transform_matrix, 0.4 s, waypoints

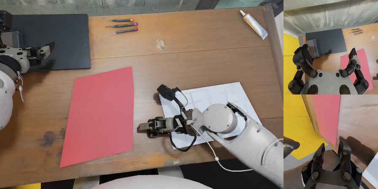R 217 -51 53, 1 82 -57, -7 -57 -82, 44. L 460 253 221, 80 -12 -59, -15 -99 -1, 119. Camera 188 17 788, 19 -9 -98, -8 -99 8
right matrix: 0.998 -0.069 0.012 0.217 -0.049 -0.568 0.821 -0.051 -0.050 -0.820 -0.570 0.053; gripper: 0.044
left matrix: 0.584 -0.152 0.798 0.460 -0.099 -0.988 -0.116 0.253 0.806 -0.011 -0.592 0.221; gripper: 0.119

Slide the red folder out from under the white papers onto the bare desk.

right matrix: 0.998 -0.060 0.023 0.220 -0.053 -0.568 0.821 -0.058 -0.037 -0.821 -0.570 0.085; gripper: 0.054
left matrix: 0.585 -0.152 0.797 0.460 -0.098 -0.988 -0.116 0.254 0.805 -0.010 -0.593 0.222
